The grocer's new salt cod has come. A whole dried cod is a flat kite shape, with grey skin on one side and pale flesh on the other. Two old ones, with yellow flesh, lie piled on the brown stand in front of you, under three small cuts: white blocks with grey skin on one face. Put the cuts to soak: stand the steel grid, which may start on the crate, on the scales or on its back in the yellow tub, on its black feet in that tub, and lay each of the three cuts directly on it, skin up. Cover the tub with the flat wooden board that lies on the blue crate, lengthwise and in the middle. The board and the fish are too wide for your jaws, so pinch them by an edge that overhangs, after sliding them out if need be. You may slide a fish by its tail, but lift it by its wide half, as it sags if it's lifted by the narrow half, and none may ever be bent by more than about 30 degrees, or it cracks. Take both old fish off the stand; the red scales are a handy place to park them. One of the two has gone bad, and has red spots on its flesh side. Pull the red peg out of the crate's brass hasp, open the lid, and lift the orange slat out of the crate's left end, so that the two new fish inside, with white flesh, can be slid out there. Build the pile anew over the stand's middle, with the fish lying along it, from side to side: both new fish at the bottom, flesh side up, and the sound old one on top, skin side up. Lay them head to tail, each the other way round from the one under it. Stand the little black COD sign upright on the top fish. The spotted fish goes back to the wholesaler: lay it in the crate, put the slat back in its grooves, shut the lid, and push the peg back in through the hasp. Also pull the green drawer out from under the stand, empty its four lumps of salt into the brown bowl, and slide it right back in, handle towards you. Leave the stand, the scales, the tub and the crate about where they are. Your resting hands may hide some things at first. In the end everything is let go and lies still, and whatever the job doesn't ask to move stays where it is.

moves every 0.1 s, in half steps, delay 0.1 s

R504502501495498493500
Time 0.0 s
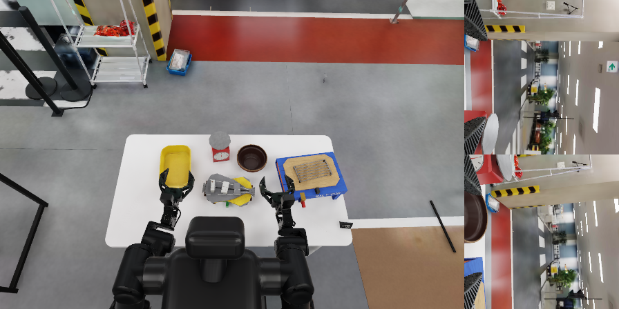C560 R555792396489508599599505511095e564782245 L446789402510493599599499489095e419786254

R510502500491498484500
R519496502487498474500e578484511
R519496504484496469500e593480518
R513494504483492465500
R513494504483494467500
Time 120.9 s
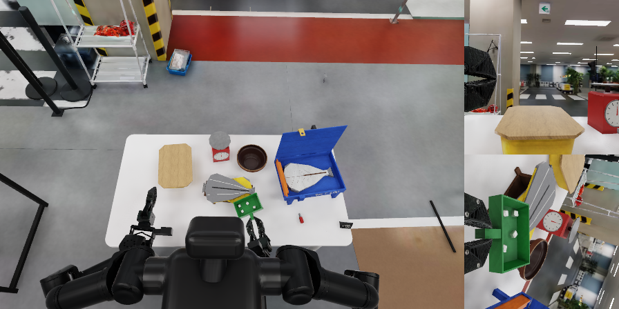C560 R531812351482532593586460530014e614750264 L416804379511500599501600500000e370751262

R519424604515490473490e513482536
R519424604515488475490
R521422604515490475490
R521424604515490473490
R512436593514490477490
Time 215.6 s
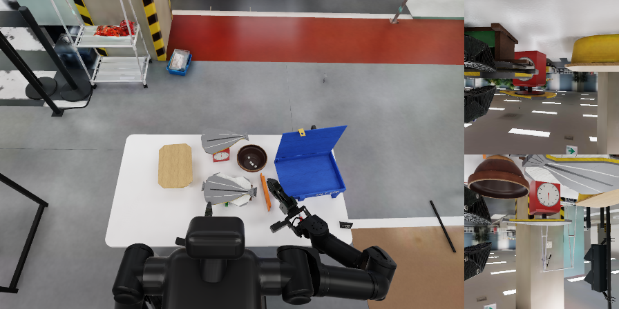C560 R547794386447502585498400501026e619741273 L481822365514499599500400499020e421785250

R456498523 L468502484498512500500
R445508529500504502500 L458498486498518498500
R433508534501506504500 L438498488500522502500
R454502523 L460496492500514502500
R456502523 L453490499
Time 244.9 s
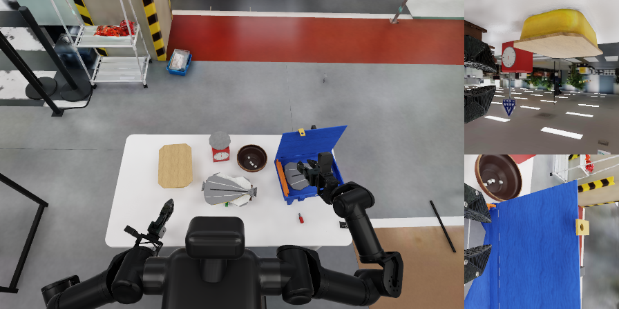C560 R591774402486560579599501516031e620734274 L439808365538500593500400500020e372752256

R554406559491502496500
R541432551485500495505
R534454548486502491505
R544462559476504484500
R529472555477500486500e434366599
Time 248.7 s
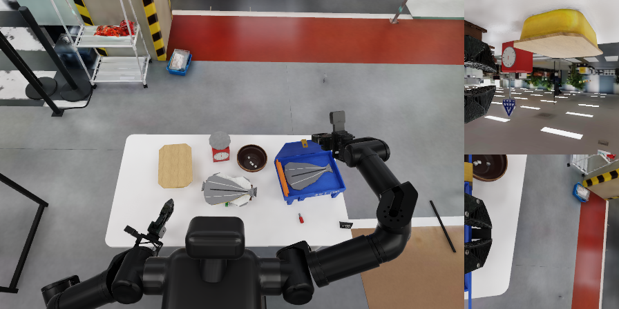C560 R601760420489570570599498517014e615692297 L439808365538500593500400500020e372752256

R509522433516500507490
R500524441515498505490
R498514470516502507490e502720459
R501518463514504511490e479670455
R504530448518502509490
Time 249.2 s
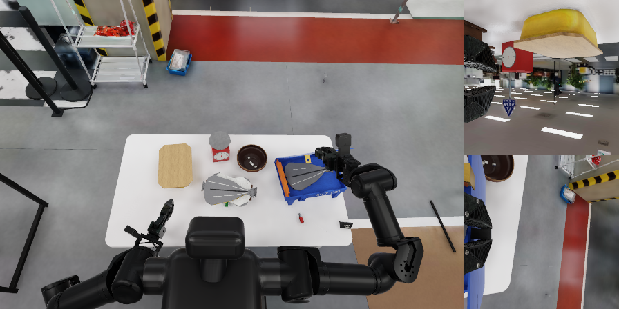C560 R604764408488561578599498517014e622729277 L439808365538500593500400500020e372752256

R504540438520502508490
R504544438518502507490
R505550442518500507490
R503556444518500507490
R504560446516500507490
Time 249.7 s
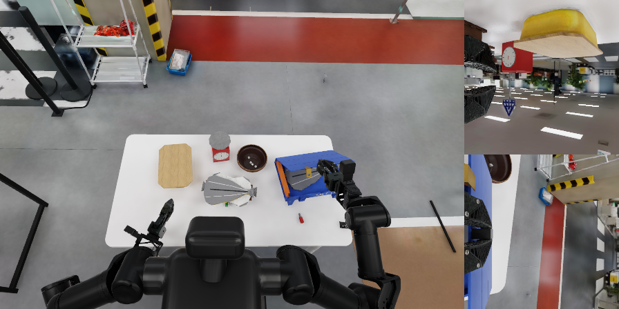C560 R606773395486544589599498516014e611753257 L439808365538500593500400500020e372752256

R502566449516500507490
R502572451518502507490
R501574455518502507490
R500580459518500507490
R499584464518500507490
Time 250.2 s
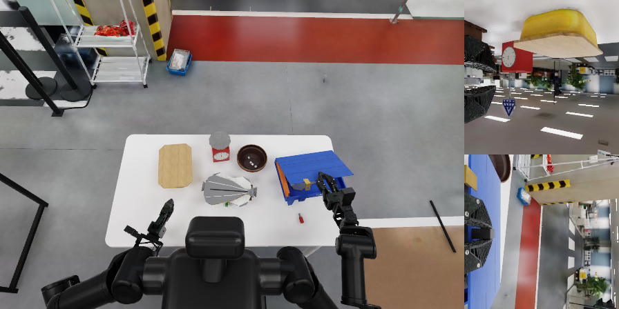C560 R608785385484525595599498517014e596762241 L439808365538500593500400500020e372752256

R498582470514500507490
R497582476516500507490
R498580480520500506490
R496562489511502506490
R495546495507502505490
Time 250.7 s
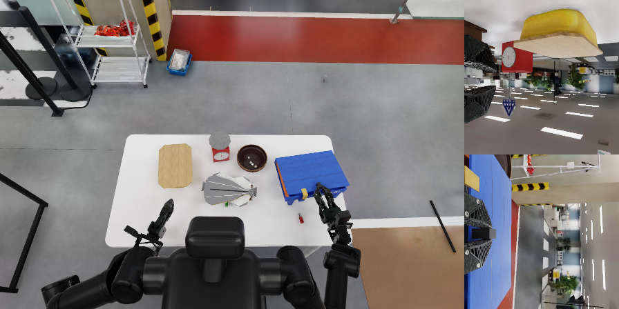C560 R609802379484510598599500516014e585771240 L439808365538500593500400500020e372752256

R493534497509498502490
R494526499505498503521
R494516501500500502521
R494504501500500500518
R500504500500500500508
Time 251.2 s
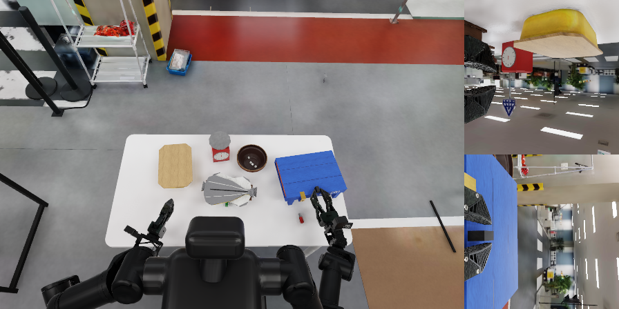C560 R608806379483506598599500517029e582774243 L439808365538500593500400500020e372752256

hold
hold
hold
hold
R504498477
R506494460
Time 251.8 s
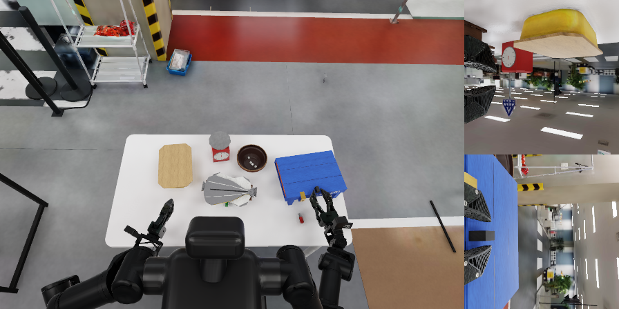C560 R608806378483505598599500517033e581774242 L439808365538500593500400500020e372752256

R509494455
R507496472
R506480468
R508462456
R507474466
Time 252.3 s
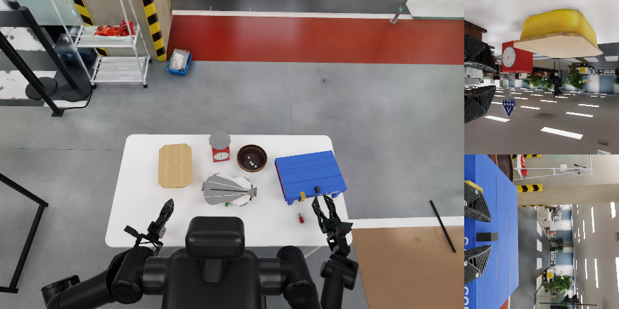C560 R609801368483505598599500517033e581771236 L439808365538500593500400500020e372752256

R505492485e507484484
Re507492495
hold
hold
hold
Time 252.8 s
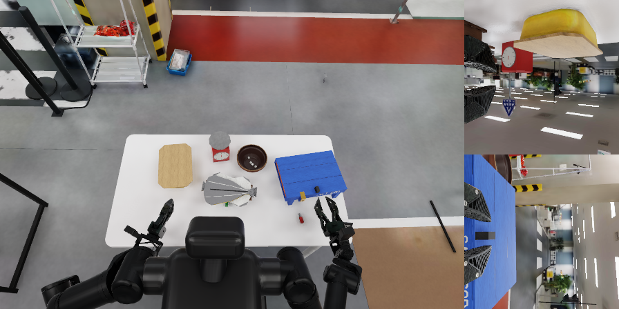C560 R610800366484506598599500516033e582767231 L439808365538500593500400500020e372752256

R490518492489500498500
R483534485481500498500
R473550477473500495500
R468560474468500494500
R476540480479500496500
R476540480477500496500
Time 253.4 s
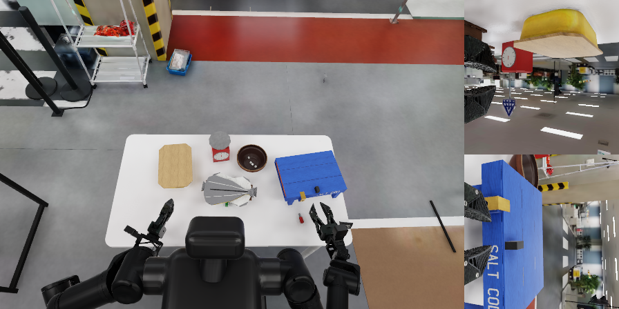C560 R605812362485526595599500515033e584762226 L439808365538500593500400500020e372752256

R473554475471500496500
R474538481479498496500
R476538482479500498500
R478544480475500497500
R476540480477498496500
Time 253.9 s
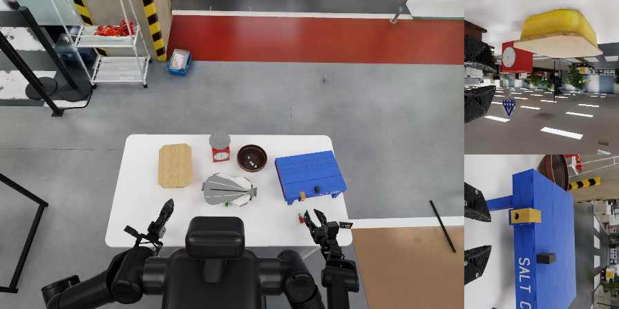C560 R599824357487548587599500514033e586757224 L439808365538500593500400500020e372752256

R486520491489498498500
R488516492491500498500
R488522490487500498500
R486520491487500498500
R491516494491500498500
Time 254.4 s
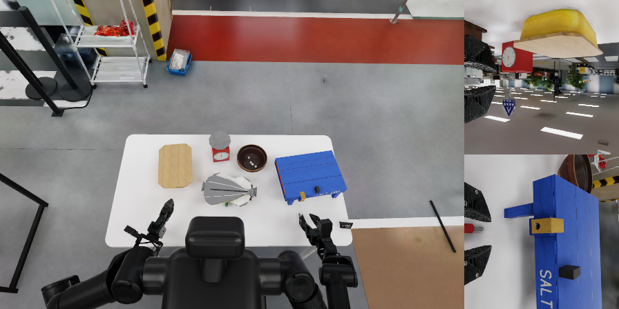C560 R597829354489557581599500514033e588756224 L439808365538500593500400500020e372752256

R491514494494500499500
R493514493492500500500
R493512495492500500500
R493510497494498499500
R493508497
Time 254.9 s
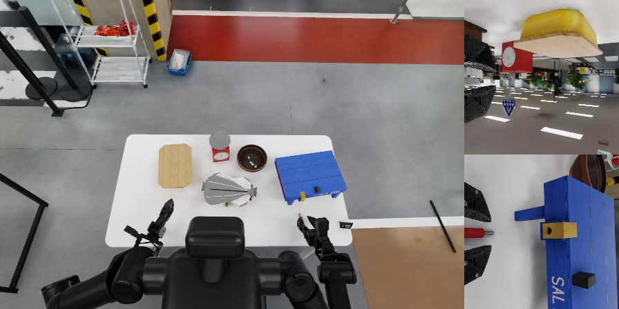C560 R595833352489563577599500514033e590755225 L439808365538500593500400500020e372752256

R496504499
hold
hold
hold
R502518502
R502538502
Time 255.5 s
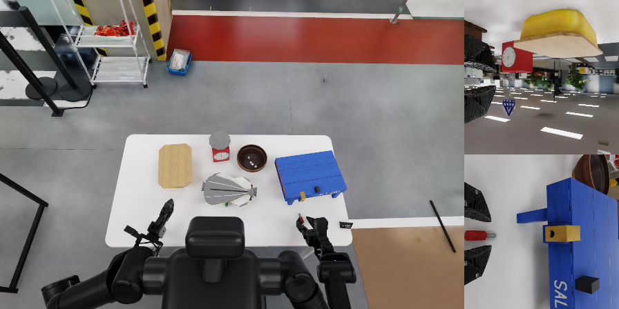C560 R594834352489563577599500515033e590756226 L439808365538500593500400500020e372752256

R500544498
R498536498
R498524500
R498514500
R498506500500500500467
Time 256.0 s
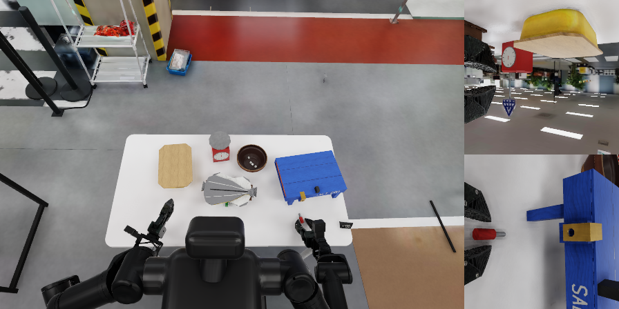C560 R594842352489563577599500515033e589759228 L439808365538500593500400500020e372752256

R500502500498500500467
R500500500498500500475
R500500500500500500485
R500500500500500500485
R500502498500500500485
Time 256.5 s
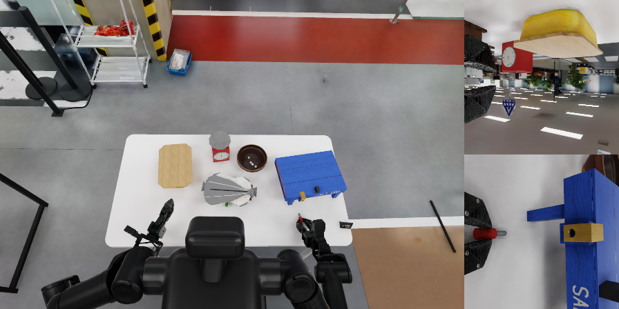C560 R594842352489563577599500515016e590758227 L439808365538500593500400500020e372752256

R500460498
R500420500
R505434503
R504476501
hold
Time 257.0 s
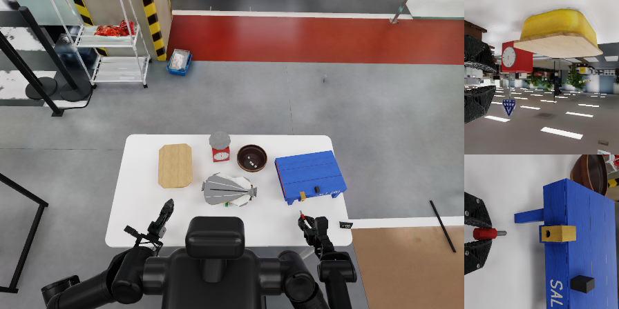C560 R594832352488563577599500515016e590755225 L439808365538500593500400500020e372752256

hold
hold
R501480504508502500490
R501462506517502503490
R503442505525502505490
R505432503530502506490
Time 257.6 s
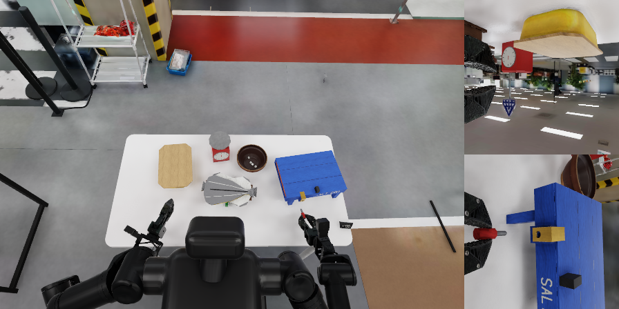C560 R594826354488556582599500515016e588755223 L439808365538500593500400500020e372752256

R505450513524504506490
R501470526515504503490
R498484523508500500490
R498494509
hold
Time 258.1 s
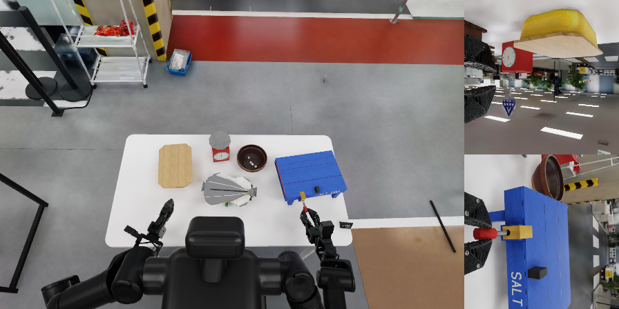C560 R594817357488543590599501513016e584756221 L439808365538500593500400500020e372752256

hold
hold
R496500503
R497500505
R498500509
R498500513
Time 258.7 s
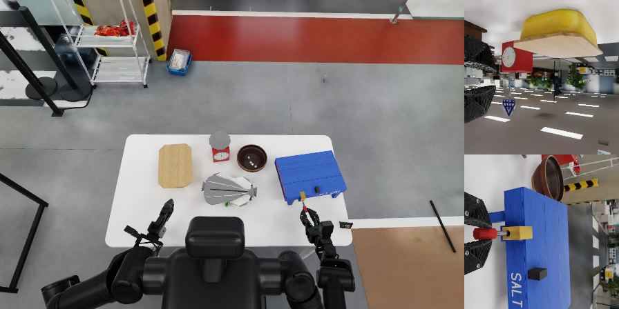C560 R594817358487543590599501514016e584757221 L439808365538500593500400500020e372752256

R497500517
R497500517
R498500511
R501500504
hold
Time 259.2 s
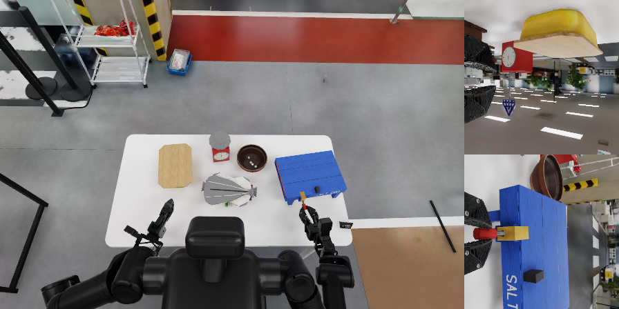C560 R593817361487543590599501514016e585758223 L439808365538500593500400500020e372752256

hold
R499498504
R498498509
R497498515
R495498517
R497498517
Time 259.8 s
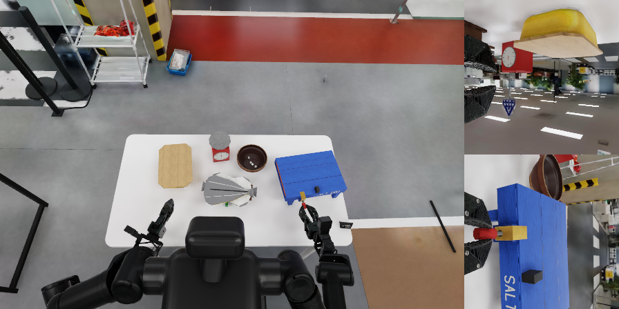C560 R593817362487543589599501514016e585759224 L439808365538500593500400500020e372752256

R497498517
R498498513
R499498506
R500500502500502500517
R500500502500502500517
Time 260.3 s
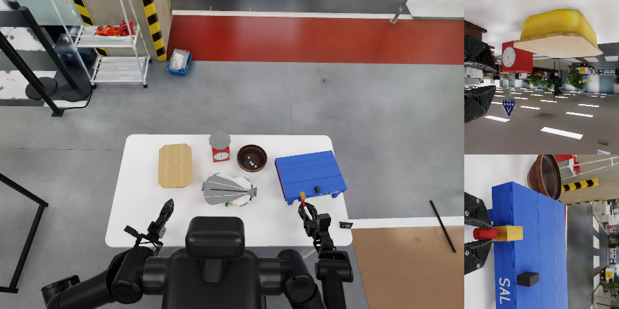C560 R593817365488543589599501513016e586760226 L439808365538500593500400500020e372752256

R498498500500500500515
R498500500500500500507
hold
hold
hold
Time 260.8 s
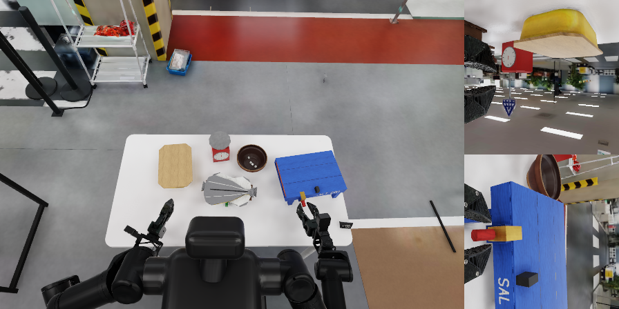C560 R592817365488543590599501513031e586758225 L439808365538500593500400500020e372752256

hold
R504484477
R507468454
R511446453
R509432465
R505452485
R503484493
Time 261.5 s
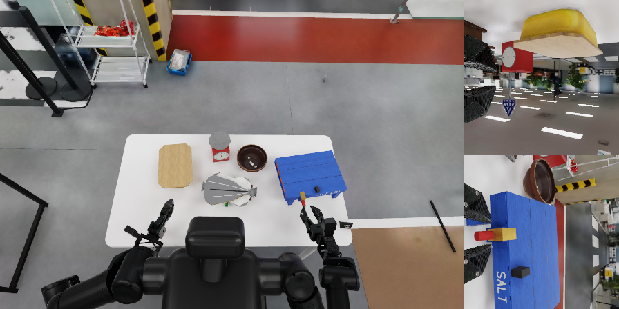C560 R593806357488543590599501513031e584752219 L439808365538500593500400500020e372752256

hold
hold
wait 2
R525512491498502500506
R547524482498506500506
R565534477498508498512
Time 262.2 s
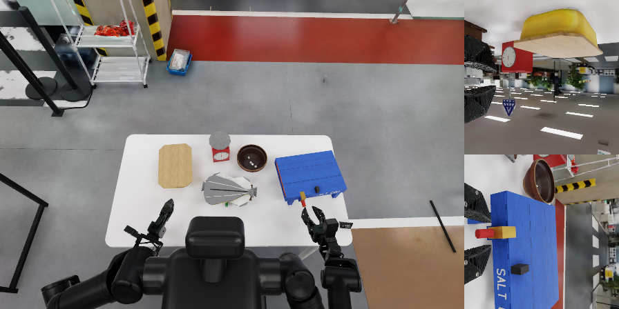C560 R598807355489543589599501512035e584751218 L439808365538500593500400500020e372752256

R565536477498508498509
R569536478498508500507
R544522487
R546522487498506498509
R554526483498506498508
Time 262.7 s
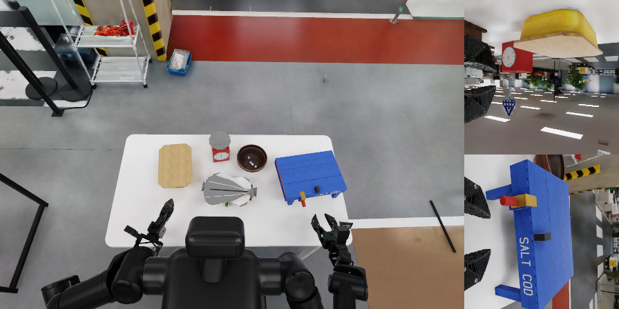C560 R610815350493545589600501507045e584753218 L439808365538500593500400500020e372752256

R567534477496506499506
R542520488
R545520489500504498509
R554526485500506500509
R567536477496508501507
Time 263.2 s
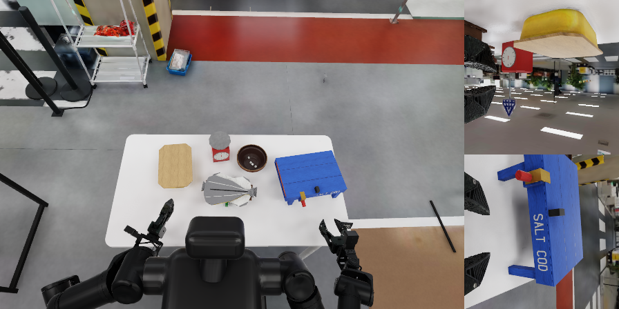C560 R622821346497547588600501503054e585754220 L439808365538500593500400500020e372752256

R542520488
R545518489500504498509
R554526485500506498508
R563532479498508498507
R543520489
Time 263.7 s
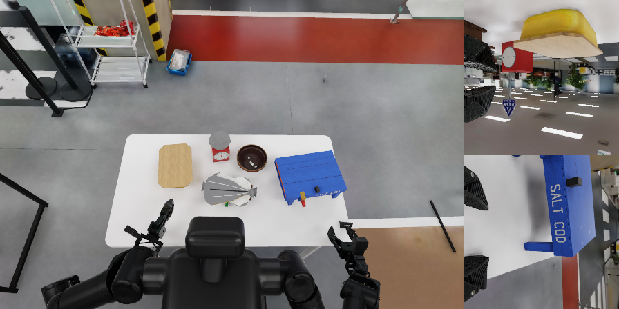C560 R636829341502548587600501497065e587757224 L439808365538500593500400500020e372752256

R535516493498504498509
R533514493498502498508
R533514491498502500506
R529510494
R524508495500502498500
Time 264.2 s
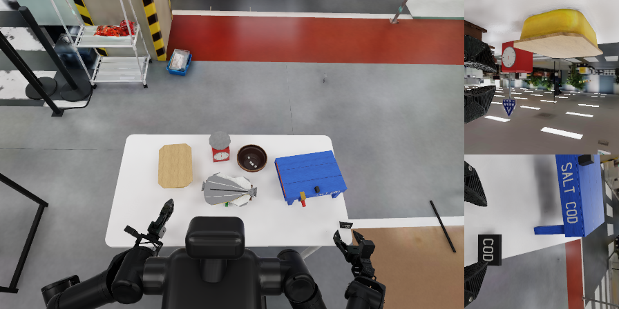C560 R644833338504550586600501495073e589758227 L439808365538500593500400500020e372752256

R518506498
R516506497
R514506499500502500500
R514506497
R514506497
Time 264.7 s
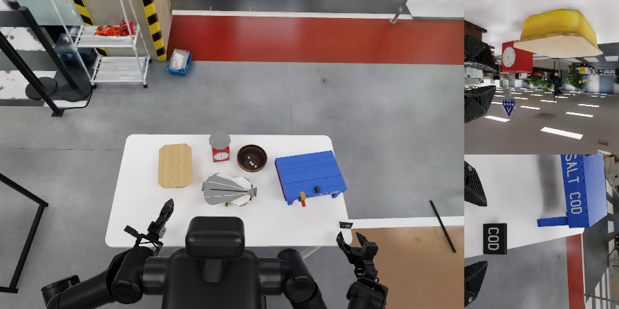C560 R647835337506550586600500493073e589759228 L439808365538500593500400500020e372752256

R510504500
R505500503
hold
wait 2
R499506515
R501514524
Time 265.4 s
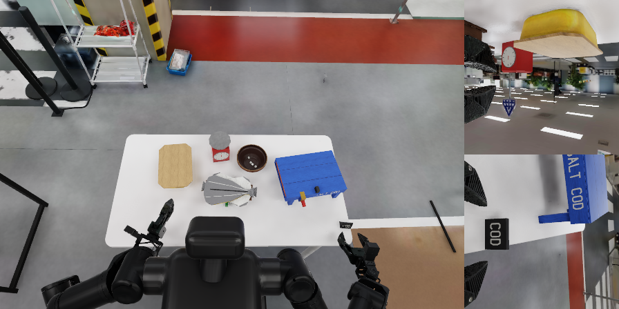C560 R649835337506550586600500493073e590760231 L439808365538500593500400500020e372752256

R501522535
R504524540
R502522542
R504520540
R501514526
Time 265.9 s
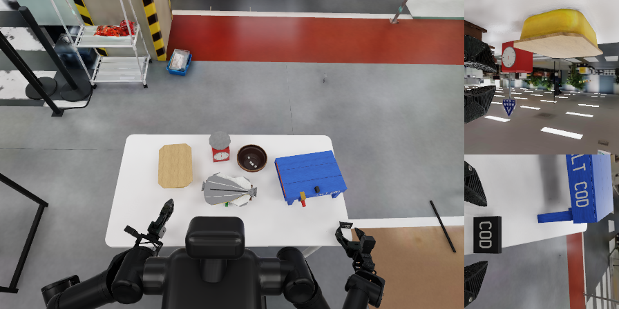C560 R649841346506550586600500493073e592764237 L439808365538500593500400500020e372752256

R501508514
R503504505500502500463
R502502502500502500463
R500500500500502500470
R500500500500500500486
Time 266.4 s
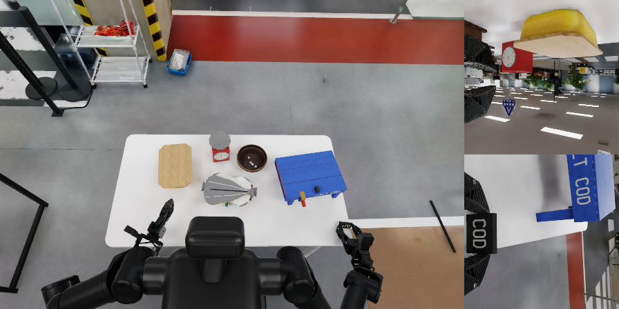C560 R649842348507550586600500492052e592765239 L439808365538500593500400500020e372752256

R500502498500500500485
R502502498500500500485
R500476500
R500450500
R502434502
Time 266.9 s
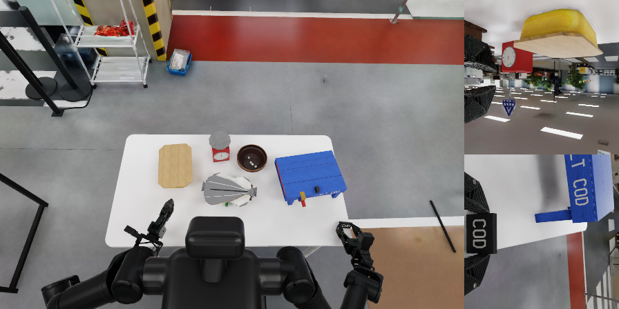C560 R649838348506550586600501492052e592764237 L439808365538500593500400500020e372752256

R502432502
R502458500
R504484499
hold
hold
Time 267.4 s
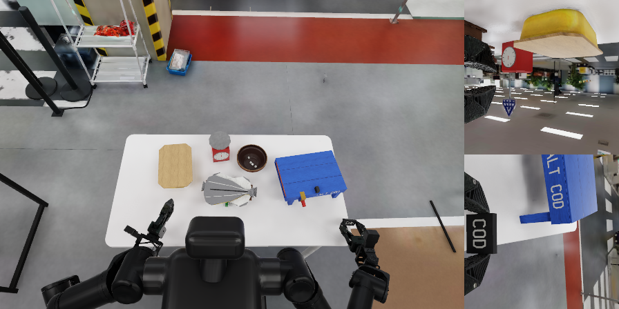C560 R649830348506550586600500493052e593759232 L439808365538500593500400500020e372752256

hold
R479484508
R456470515
R425452525
R411446526500496500490
R402440532
R404440531
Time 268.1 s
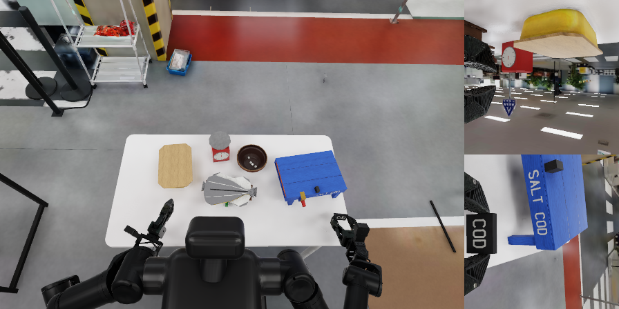C560 R632819354506550586600500493052e591756227 L439808365538500593500400500020e372752256

R402440532500496500490
R402438532
R418448527
R427458523502496500490
R433466520
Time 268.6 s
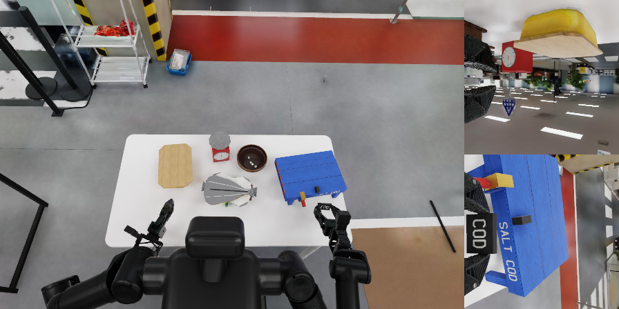C560 R611806361504551586600499495052e589755224 L439808365538500593500400500020e372752256

R456478513
R452482514
R442486514500498502490
R422480520
R454488513
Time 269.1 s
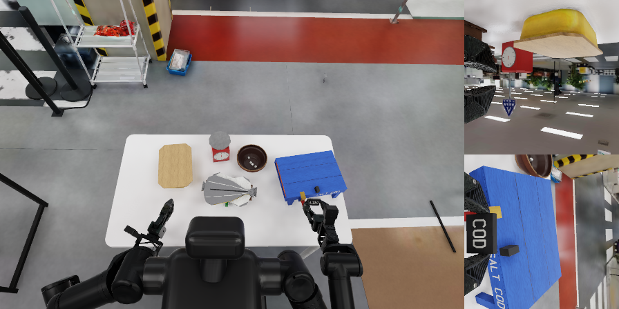C560 R599802364503551586600500496052e589756225 L439808365538500593500400500020e372752256

R448494514
R438500514
R418498516
R447498511
R449502510
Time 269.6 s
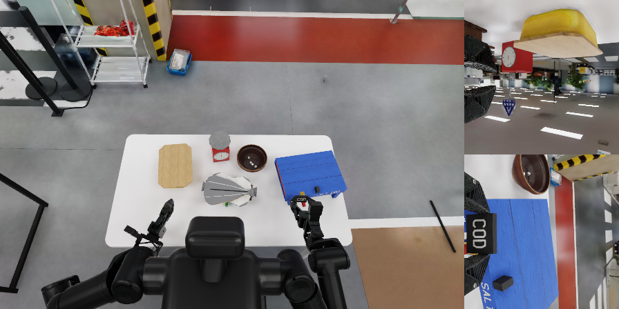C560 R583801368502550586600500497052e588760228 L439808365538500593500400500020e372752256

R442506514
R420506516
R445500511
R445500511500496502490
R440504514
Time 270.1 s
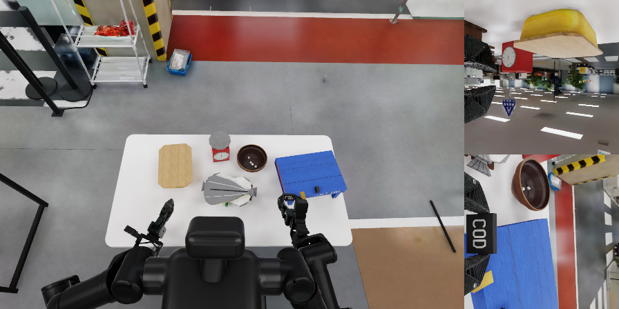C560 R571803370503551586600500497052e586765232 L439808365538500593500400500020e372752256

R420504516
R445502511
R445500511
R440504514
R420504516
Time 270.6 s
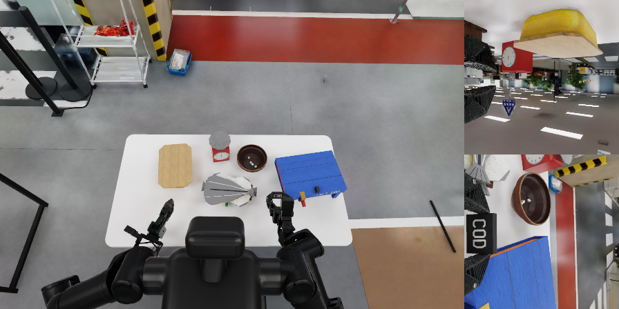C560 R556804373503551586600499497052e582771238 L439808365538500593500400500020e372752256

R447502511
R447502511
R439506512
R417506514
R447504511
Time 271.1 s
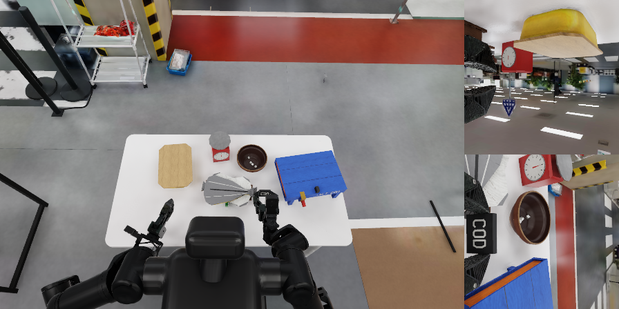C560 R543806376503551586600499497052e577777244 L439808365538500593500400500020e372752256

R447502511
R440504514
R417506514498496502490e474524544
R447502511e493512534
R449502512
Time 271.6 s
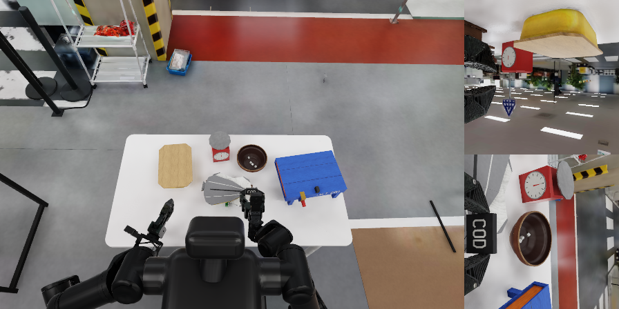C560 R529807378501551586600500498052e570783252 L439808365538500593500400500020e372752256

R440506514
R417506514
R447502509e488510533
R447502509e493508536
R442504514
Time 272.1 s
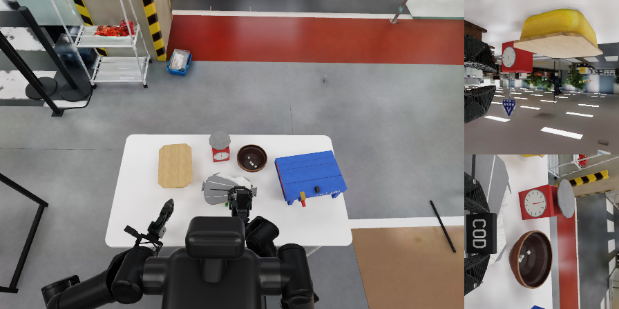C560 R515809381502551586600500498052e563786261 L439808365538500593500400500020e372752256

R420504516
R447500511
R457520509e502502530
R457542511e507502533
R466536505
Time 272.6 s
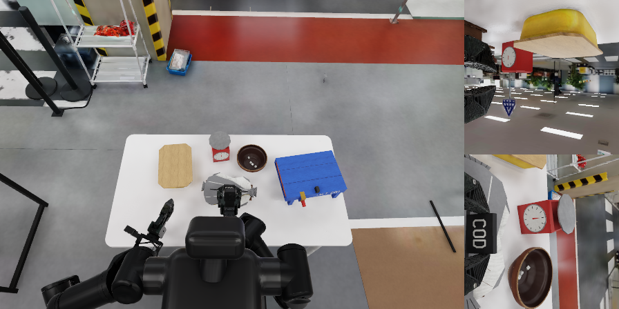C560 R501813384501551586600501498052e559788267 L439808365538500593500400500020e372752256

R486526501
R498526502
R498522498500498500517e520498510
R499512496500498500517e518498511
R500500502502498500515
